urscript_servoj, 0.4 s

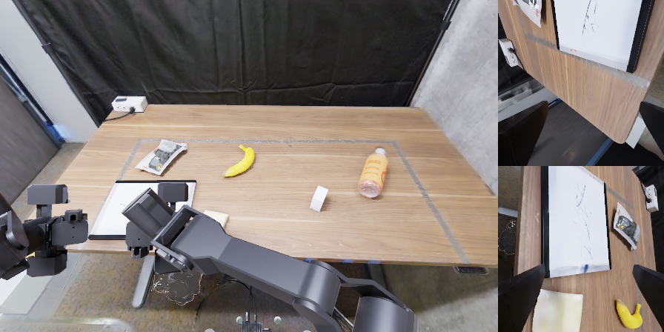R joints 62 125 104 -22 18 -46, 330 242 133, 61 46 -65, 74 -3 67, 86. L joints 43 84 55 -18 15 121, 321 486 135, 66 25 -70, -73 0 -68, 86. Camera 46 38 629, 68 2 -73, 2 -100 -1
servoj([1.0755, 2.1833, 1.8094, -0.3800, 0.3211, -0.7966]) # right
rq_move(1) # right
servoj([0.7514, 1.4636, 0.9563, -0.3103, 0.2694, 2.1156]) # left
rq_move(0) # left

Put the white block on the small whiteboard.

servoj([0.8615, 2.0259, 1.4834, -0.1682, 0.3384, -0.4802]) # right
rq_move(0) # right
